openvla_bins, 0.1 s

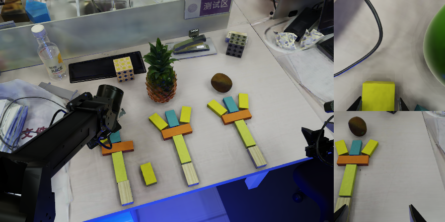R 352 42 655, -23 -31 92, 96 -21 17, 59. L -204 65 815, -33 20 92, 76 -53 39, 30. Camera 720, 0 -58 -82

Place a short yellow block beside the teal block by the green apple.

128 128 128 128 128 128 173 130 127 122 128 128 128 126
